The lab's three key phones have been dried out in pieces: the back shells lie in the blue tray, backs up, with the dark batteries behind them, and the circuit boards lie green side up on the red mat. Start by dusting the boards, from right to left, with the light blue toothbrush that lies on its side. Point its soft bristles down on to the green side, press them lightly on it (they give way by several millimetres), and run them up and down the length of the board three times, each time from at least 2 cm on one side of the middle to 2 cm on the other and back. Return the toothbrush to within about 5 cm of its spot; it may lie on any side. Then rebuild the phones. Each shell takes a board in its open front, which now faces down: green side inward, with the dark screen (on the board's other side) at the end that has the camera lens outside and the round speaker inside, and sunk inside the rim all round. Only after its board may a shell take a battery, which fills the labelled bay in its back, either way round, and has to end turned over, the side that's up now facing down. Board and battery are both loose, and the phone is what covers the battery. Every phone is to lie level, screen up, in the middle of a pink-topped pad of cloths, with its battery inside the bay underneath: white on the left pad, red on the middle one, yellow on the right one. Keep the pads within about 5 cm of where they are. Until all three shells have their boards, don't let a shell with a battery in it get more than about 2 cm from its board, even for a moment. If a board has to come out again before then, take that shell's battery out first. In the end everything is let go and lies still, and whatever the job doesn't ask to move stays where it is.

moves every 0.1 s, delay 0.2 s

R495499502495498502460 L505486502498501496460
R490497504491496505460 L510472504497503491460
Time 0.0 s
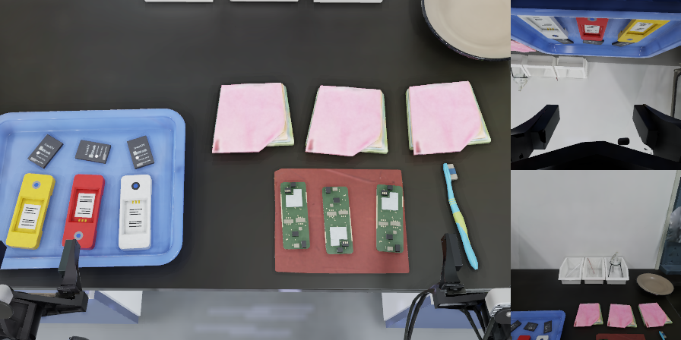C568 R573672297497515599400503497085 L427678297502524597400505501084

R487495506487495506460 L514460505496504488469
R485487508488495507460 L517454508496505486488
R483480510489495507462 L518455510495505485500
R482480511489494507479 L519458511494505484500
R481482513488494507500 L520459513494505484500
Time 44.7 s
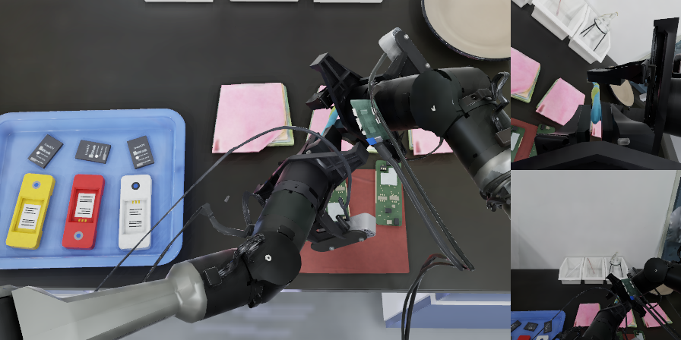C568 R522667337457583536436444552034 L522664329536540584570428504011

R503502503 L500493502
R503502503 L500494501
R503502502 L500494501
R503502502 L500495501
R503502501 L500496501
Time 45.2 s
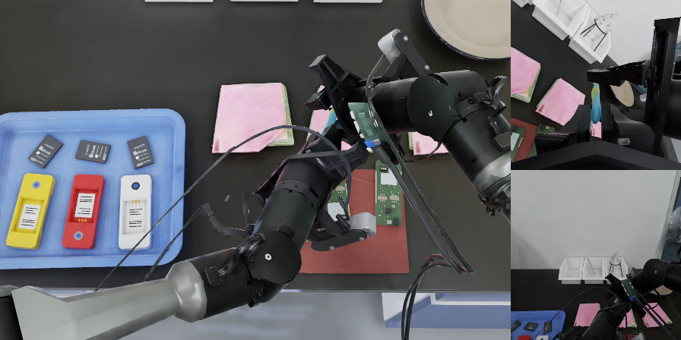C568 R522667337457582537436443552034 L522663329536541584569428505011

R502503501 L500497500
R502502500
hold
hold
R500500501500501500466
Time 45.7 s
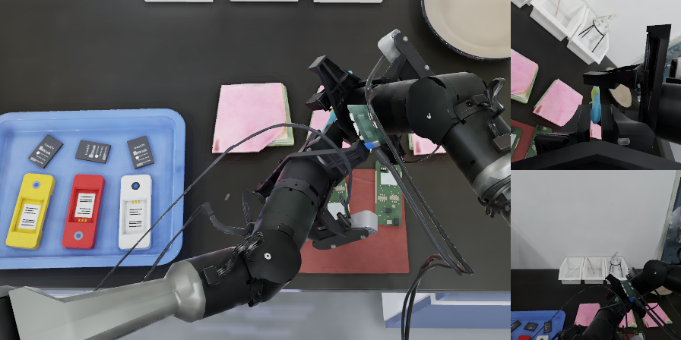C568 R522667337458583538435444551034 L522662329537540584569427504011

R500500501500501500466
R500499501500500500480
R499498501500500500490 L503503498
R499498501500500500490 L502502498
R499498501500500501490 L502502498
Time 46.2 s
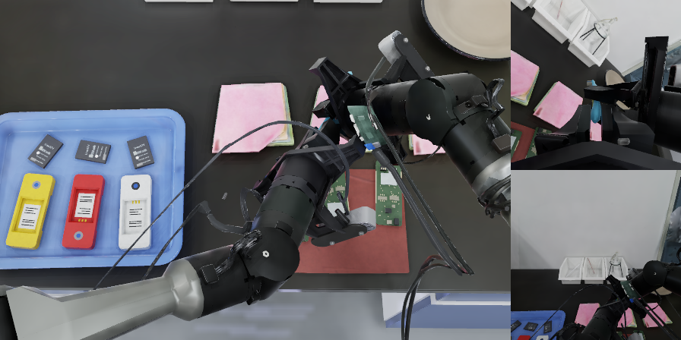C568 R523668337459583538435444552011 L521661330536539585568427506011

R499498501 L502502498
L502502498
L502502498
L502502498
L502502498
L502502499
L502502499
L502502499
L502502499
L502502499
L501502499500501500540
L501502499500501500540
L502501498500501500535
R497502498 L505498498500501498515
R495503496 L507495497500502497500
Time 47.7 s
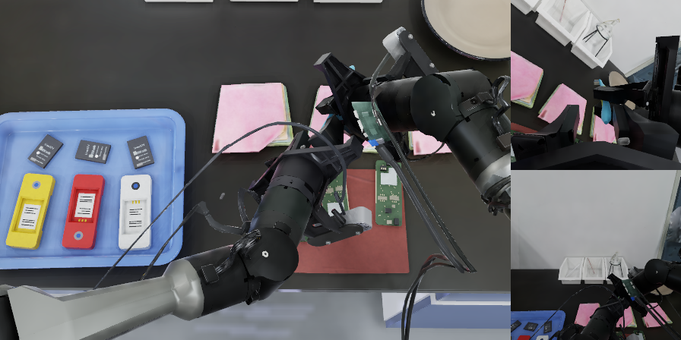C568 R524667338459583539436444552011 L519663331533540585570429506043

R495503496 L507494497500502497500
R495503496 L507494497500502497500
R495503496 L507494497500502497500
R495503496 L501488485500501496500
R495503496 L494483473499501496500
R496503497 L489478463499500496500
R499503499 L476483472495494493500
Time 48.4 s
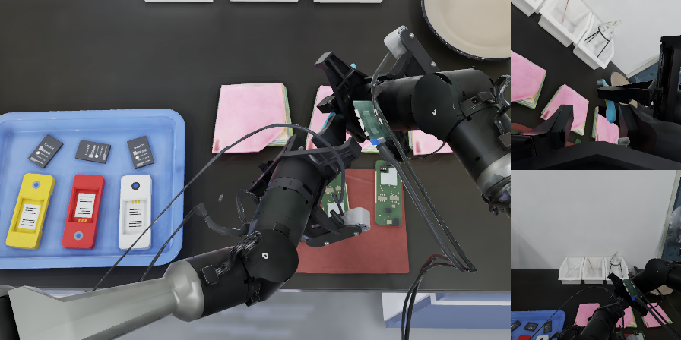C568 R524666338459583538435444552011 L519662329533540586570429506052

R502502502 L464490485491488491500
R516507501503496494490 L447501508487479490500
R528511500506490489490 L440508520486474490500
R537514499508485485490 L442512525486473489500
R540511498510482484490 L444514525486474489500
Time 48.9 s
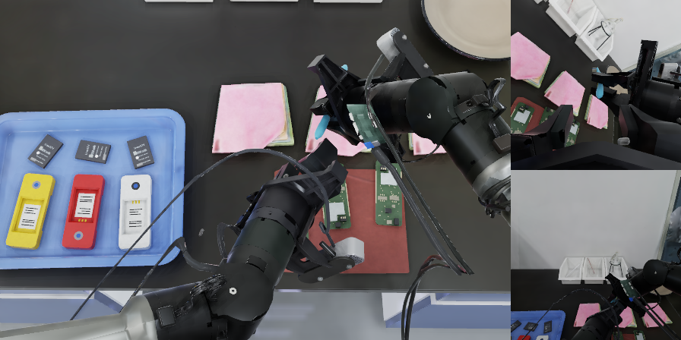C568 R523667338458582538434443549011 L514656319535544583561422516052

R540509497510481484490 L447514523487474488500
R539510495510480484490 L449514521487475488500
R538511493509480484490 L450515519487475487500
R537511491508480484490 L451515517487475487500
R535511490507480485490 L453515515487475486500
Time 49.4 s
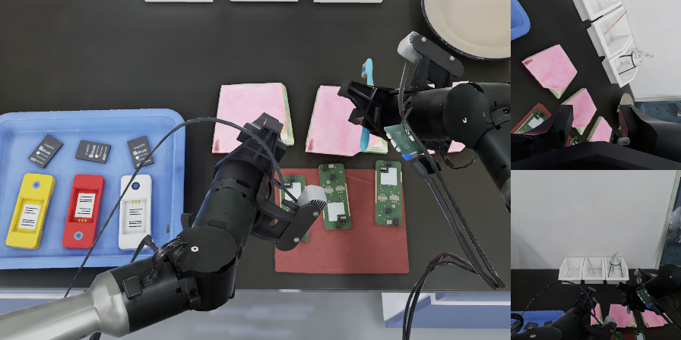C568 R537671337465585539415454524011 L498659326520554582540419543052

R535512489507480485490 L454515513487475486500
R534513487506480485490 L456515511488476485500
R533513486506480485490 L457515509488476485500
R531513485505480486490 L459515507488476485500
R531514484504480486490 L462514506488476484500
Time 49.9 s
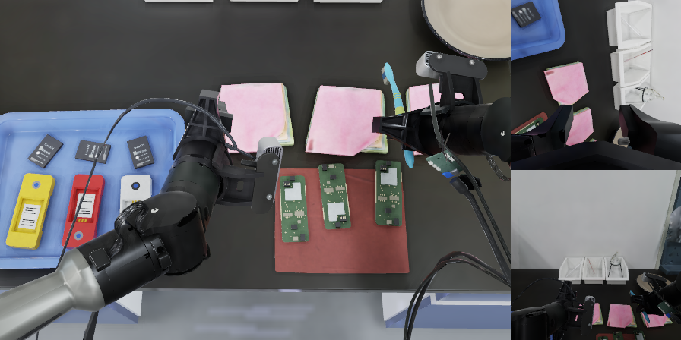C568 R550675334471587540405470494011 L484661331509563577511422562052

R529515483504479486490 L463514505489477484500
R529515482503479486490 L465513504490477483500
R527516480502479486490 L466512503490477483500
R526516479502479487490 L468513502490477482500
R525519478501479487490 L470513501490477482500
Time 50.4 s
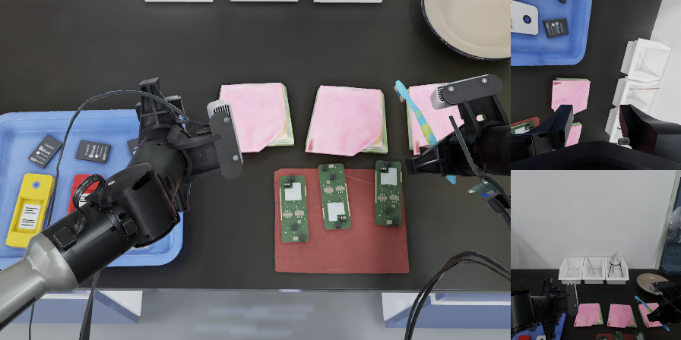C568 R562679329476588540407490466011 L472663333503571571479431570052

R524521477499478488490 L471512500491477481500
R522527476497478489490 L473511500491478481500
R521532475494477490490 L474510500492478481500
R514540478488483495490 L477510500492479482500
R507545482484488500490 L480509499493481483500
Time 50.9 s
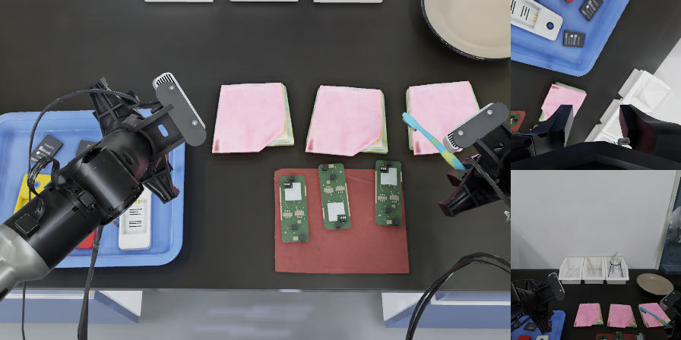C568 R572685323481590538421508440011 L462664333501577564447446566052

R502546484481494503490 L484509500494483485500
R500533485485497504490 L484508500495482483500
R498520486489498503490 L482508500495480481500
R497512487492499503490 L482506500495479479500
R496510487493499503490 L483505501495479478500
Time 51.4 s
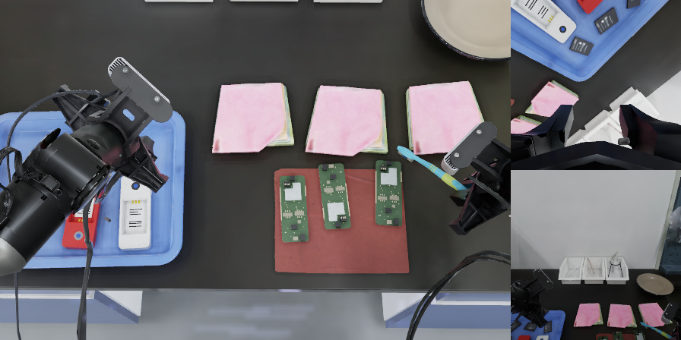C568 R576697320480595525429504429011 L456664333502580560426461555052

R496510487493499503490 L489505502496484483500
R496510487493499503490 L491505503497485484500
R497508487493499503490 L491504503497486485500
R497505490495499502490 L491504503497485484500
R498503493496499501490 L491503503498485484500
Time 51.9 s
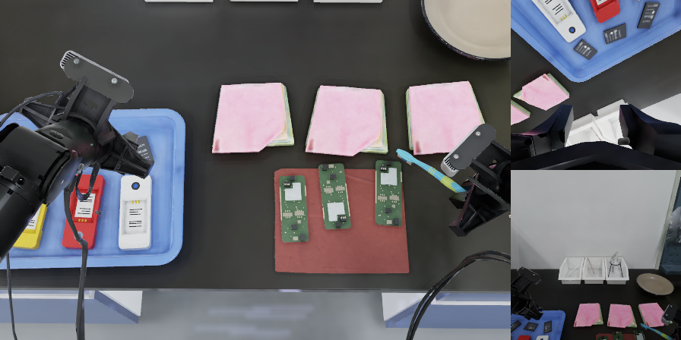C568 R576698319479595523430502429011 L450664332505582557411478540052

R498502496 L492503503498485484500
R499501498 L492502503498485484500
L493503504498487485500
L496505504499490489500
L498506504499493492500
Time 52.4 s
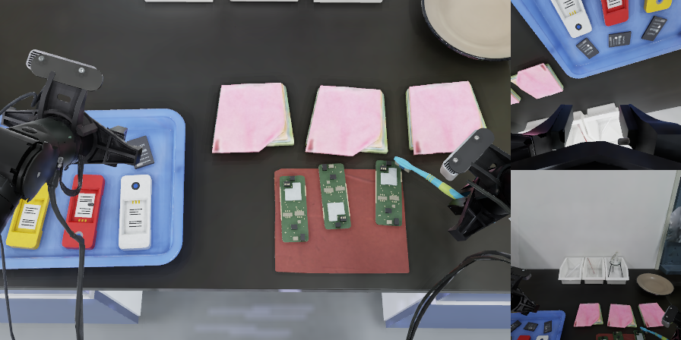C568 R575699317477595520430498429011 L447662332508582557404491527052

L499506504499495493500
L500505505499496494500
L500506504499496494500
L500506504499496494500
L500505504500497495500
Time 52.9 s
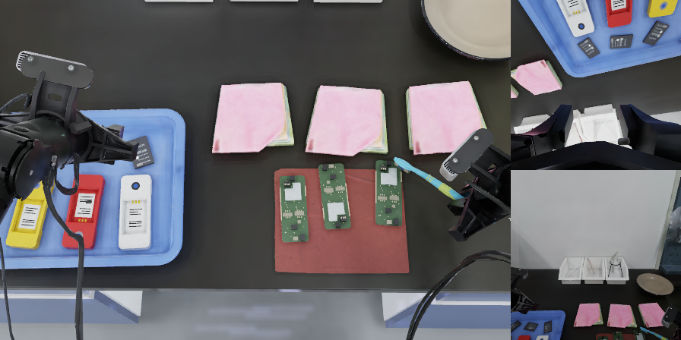C568 R575699317477595519430498429011 L446662332509582556403495523052

L501504504500498497500
L501502504
L501502503
hold
hold
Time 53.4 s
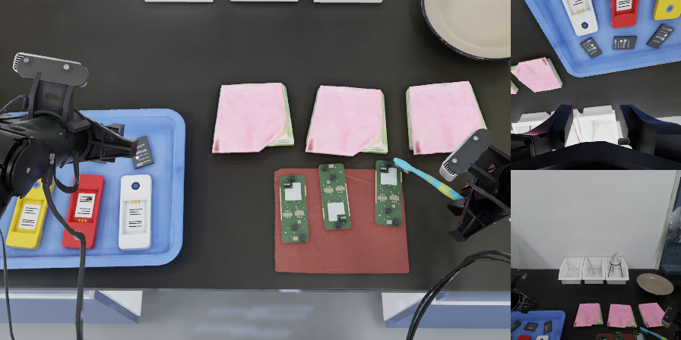C568 R575699317477595519430498428011 L446664332511582556402499520052

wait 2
R502503499499499500490
R504506498
R505506498499499500490
R504507499498499501490
R503509499497499501490
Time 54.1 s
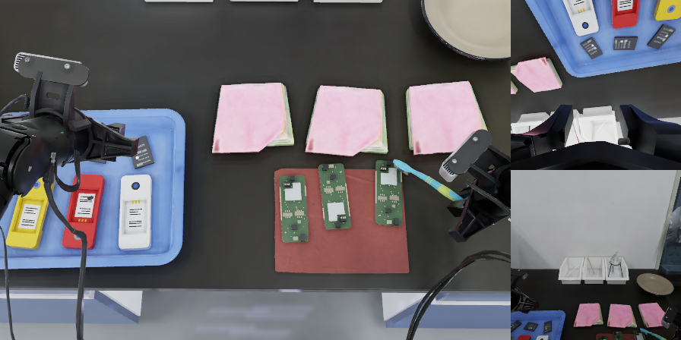C568 R575700317477596518431497428011 L446664333511582556402499520052

R502508499
R501506500498500501490
R501505501
R501504501499500501490
R501503501
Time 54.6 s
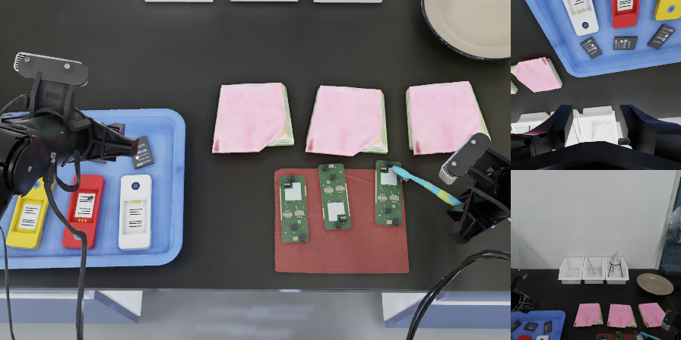C568 R576703316476596514431493427011 L446664333511582556402499520052

R502501502
R502500502
R502499502
R501499502
R501499502
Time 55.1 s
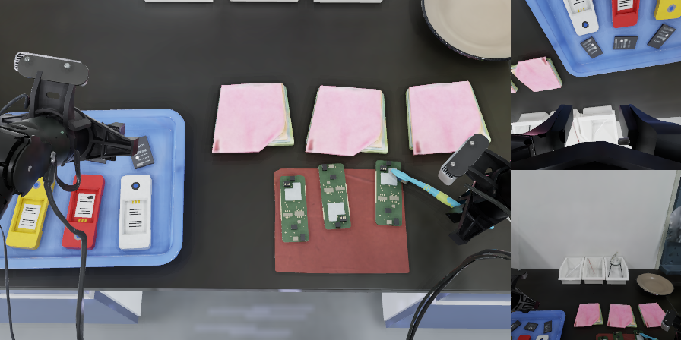C568 R576705316476596512432492427011 L446664333511582556402499520052

R501499502
hold
hold
R500501501500501500490
R500502501499501500490
hold
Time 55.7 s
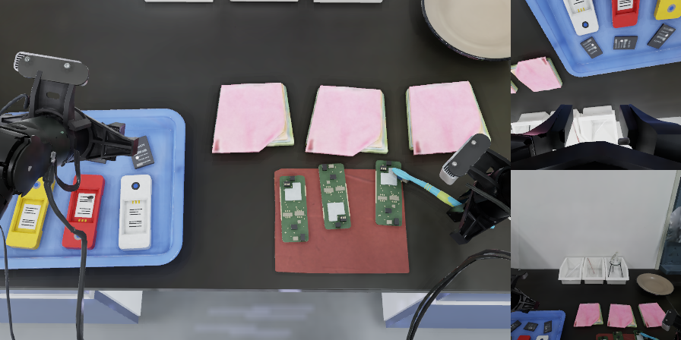C568 R576705316475596513432492427011 L446664333511582556402499520052

hold
hold
hold
R500502499
R500503499499500500490
R500502499
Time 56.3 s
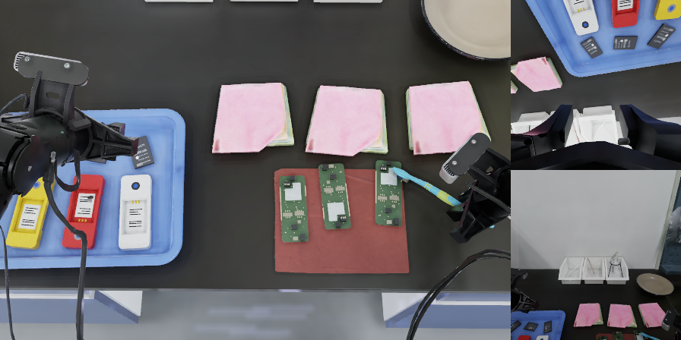C568 R576705316475596512431491428011 L446664333511582556402499520052

hold
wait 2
R499502499
R499503499498499500490
R500503499
R499502499
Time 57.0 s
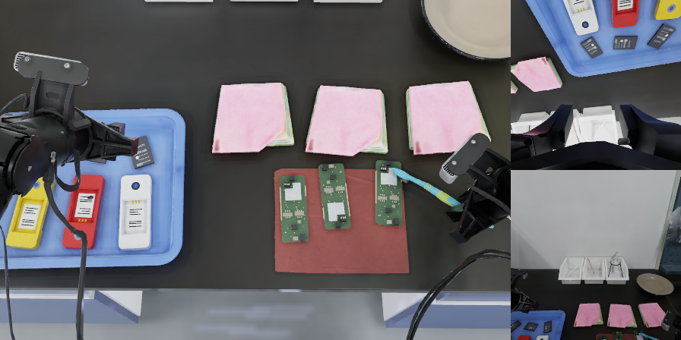C568 R576706316475596512431491428011 L446664333511582556402499520052

R499502498
R499502498
R499502497
R499502497
R499501497
R500501497
R500501497
R500501498
R499501498
R500501498
R500501498
R500501498
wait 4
R499498499501500500490
R500496499
R497497499502501500490
R494498500
R495498500
R497497501503500500490
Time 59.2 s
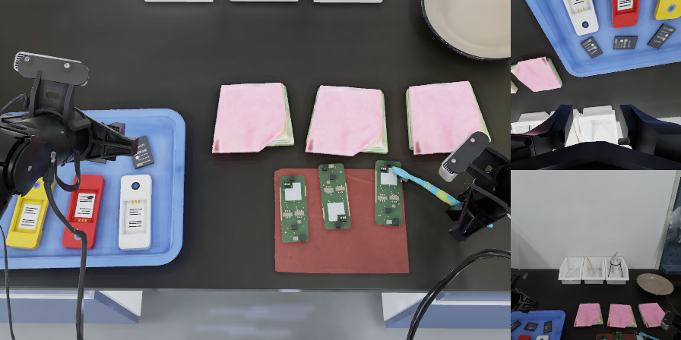C568 R576706317475596511431490428011 L446664333511582556402499520052

R499499502
R499501502502500500490
R499501502
R499500502
R499500502
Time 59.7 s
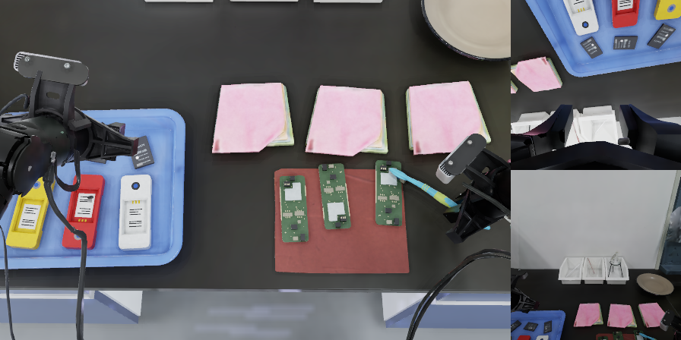C568 R575706316475596511431490428011 L446664333511582556402499520052

R499500502
R499500502
R499500502
R499500502
R499500502
R500499502
R500499502
R500497502
R500495502502501499490
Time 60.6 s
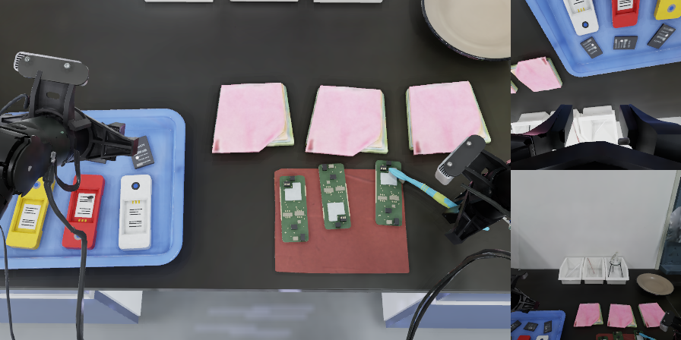C568 R575707316475596511431490428011 L446664333511582556402499520052

R500495502505490498490
R501495502507480497490
R502495503509472495490
R502495503510470495490
R502495503510469495490
R503495504511469495490
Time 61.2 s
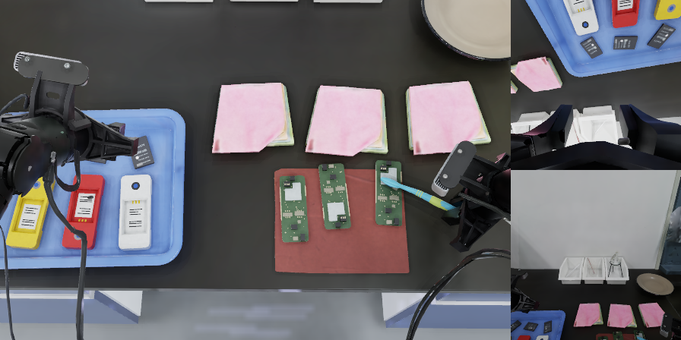C568 R574707315475596511448496415011 L446664333511582556402499520052

R503495504511468495490
R503495504511468495490
R502495504508479496490
R502495504505490498490
R502497504502498499490
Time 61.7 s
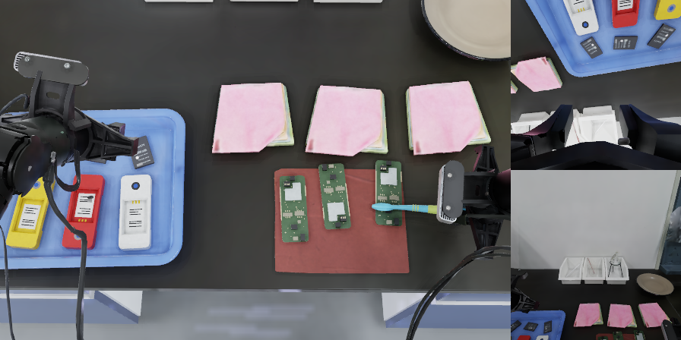C568 R574707315475596511490509401011 L446664333511582556402499520052

R502500503500500500490
R502500503
R503499503
R503499503
R503499503
R503499503
R503499503
R503499503
R502499503
R502499502
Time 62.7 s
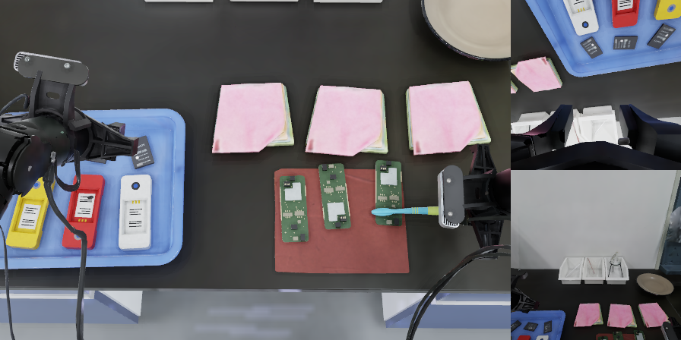C568 R574707315475596511496510401011 L446664333511582556402499520052

R502499502
R501499502
hold
hold
R500500500
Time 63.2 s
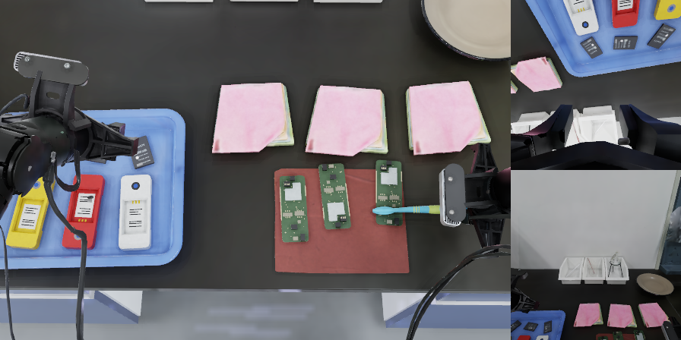C568 R575707316475596511496510401011 L446664333511582556402499520052

R500501500
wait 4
R500502500499500500490
R500503500
R500503500
R500503500
R500503500
R500502499
R500502499
R500502500
R500502499
R500502499
R500498500
R500494500502500499490
R500494500499510501490
R500495500496520502490
R500495500494528503490
R499495500494531504490
R499495500494531504490
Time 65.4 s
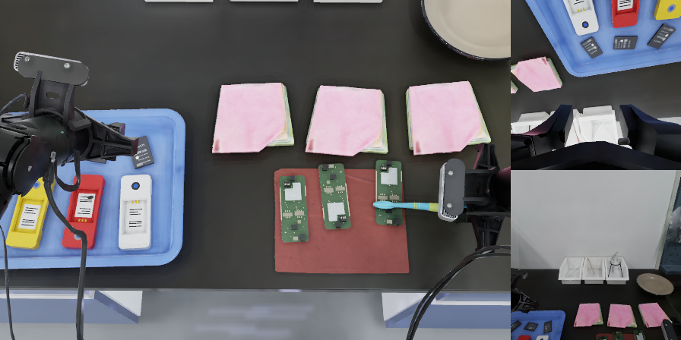C568 R575707316475596511483507402011 L446664333511582556402499520052

R499495499493531504490
R498494499493531505490
R498494499493531505490
R498495498496521503490
R499495498498511502490
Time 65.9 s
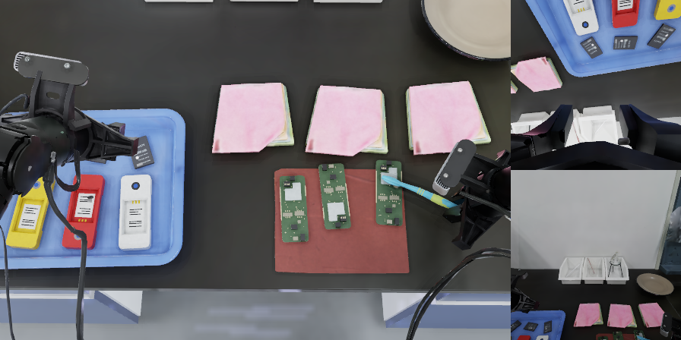C568 R575707317476596511443495418011 L446664333511582556402499520052

R499497498499504501490
R499500499499501501490
hold
R499499499
R499499499
R499499499
R499499499
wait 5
R499498499
R499497499
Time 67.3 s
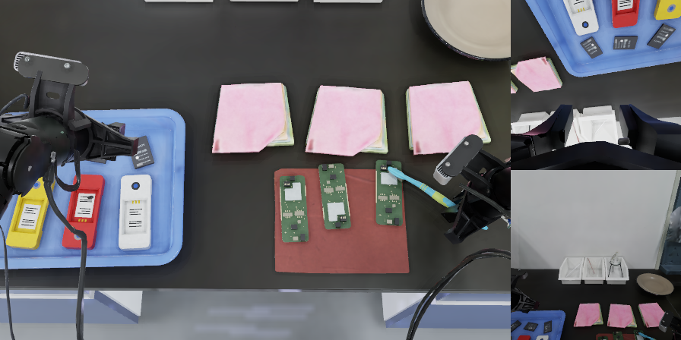C568 R575708317475596511432491427011 L446664333511582556402499520052

R500497500503490499490
R500497500506480497490
R500497501509472496490
R500497501510469496490
R500497501510468495490
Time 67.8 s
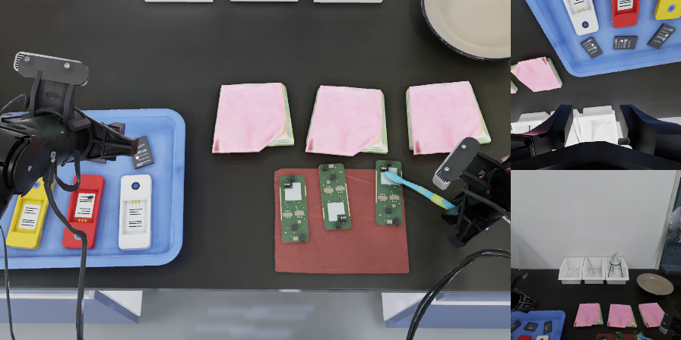C568 R575708316475596510440492420011 L446664333511582556402499520052

R500497502510468495490
R500497502510468495490
R500497502510468495490
R500497502508477497490
R500497502505487498490
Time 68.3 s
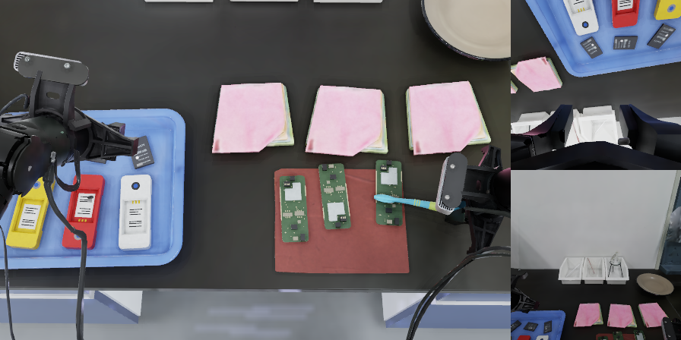C568 R575708316475596510478504402011 L446664333511582556402499520052

R500500501502495499490
R500503501500498500490
R500502501
R500502502
hold
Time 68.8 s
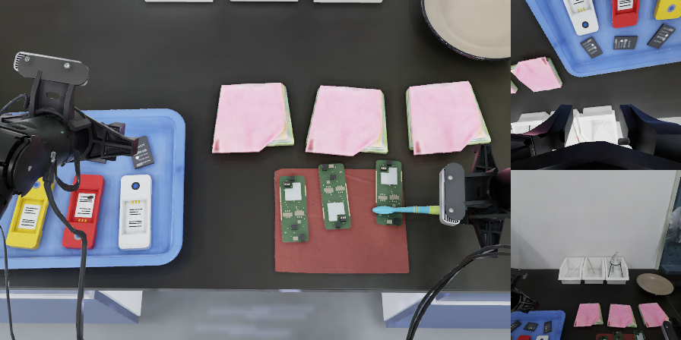C568 R575708316475596510493508401011 L446664333511582556402499520052

hold
R500497502502499499490
R501494502503499499490
R501494502500509500490
R501495502497519501490
R500495501495528502490
R500495501494530503490
R501496501494530503490
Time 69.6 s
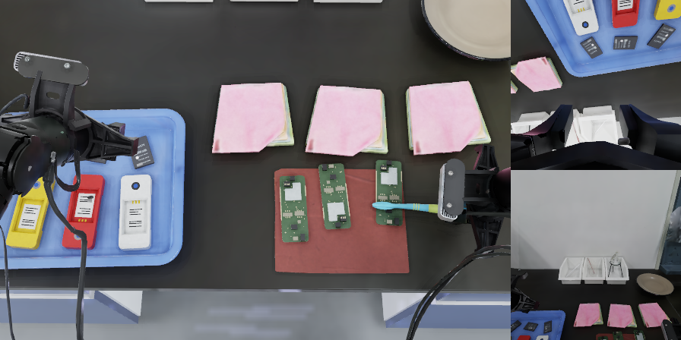C568 R575708316474596510482505402011 L446664333511582556402499520052

R501496501494530503490
R500496501493531503490
R501497501493531503490
R501496501496521502490
R501496501499511500490
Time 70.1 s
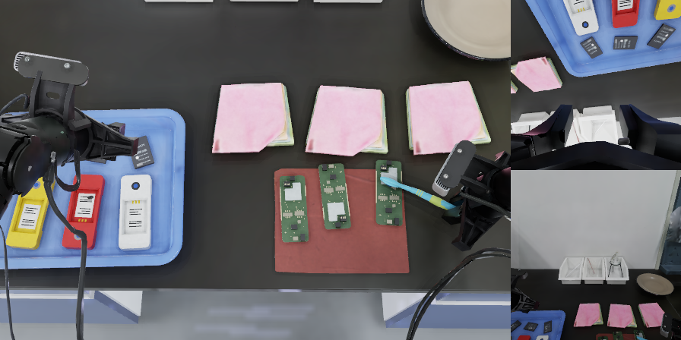C568 R575708316474596510443493418011 L446664333511582556402499520052

R501499501500503500490
R501502501499501500490
R501502501
hold
hold
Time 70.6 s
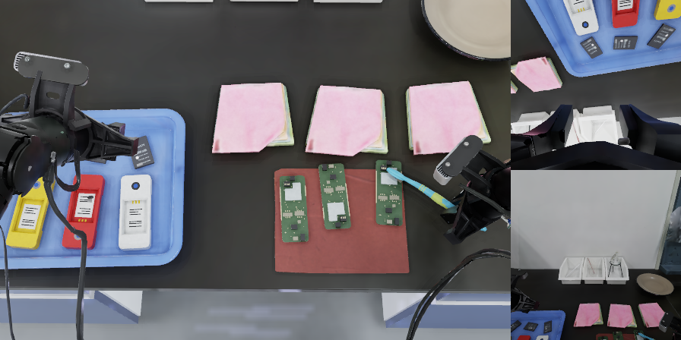C568 R575708316474596510432489427011 L446664333511582556402499520052

hold
R501498501501500499490
R501496501502500499490
R501496501505490498490
R501496500507480496490
R501496500509472495490
R500496501510469495490
R500496501511468495490
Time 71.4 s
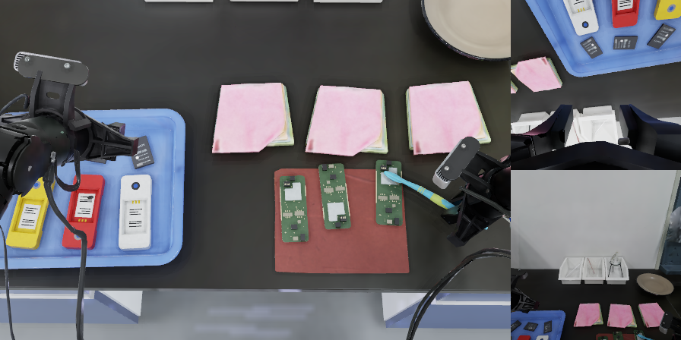C568 R575708316474596509440492420011 L446664333511582556402499520052

R500496501511467495490
R500496501511467495490
R500496501511468495490
R500496501508478496490
R500496501505488498490
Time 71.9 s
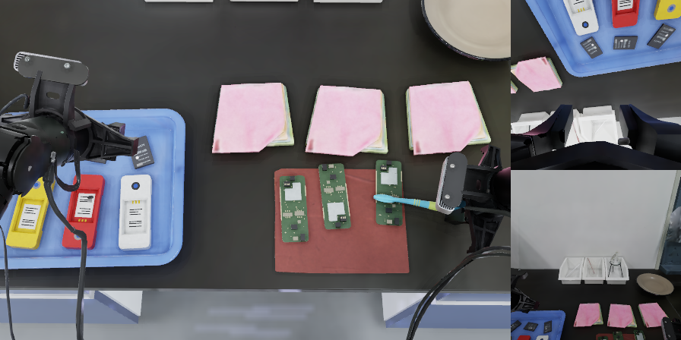C568 R575708316474596509479504402011 L446664333511582556402499520052

R500500501502495499490
R500503500500498499490
R500502500
hold
hold
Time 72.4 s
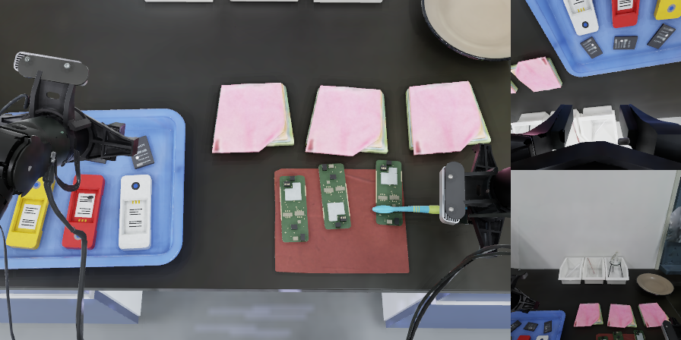C568 R575708316474596509493508401011 L446664333511582556402499520052

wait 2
R500498501502499499490
R500495501503499499490
R500495501500509500490
R500496501497519501490
R500496500494527503490
R500497500494530503490
R501497500494530503490
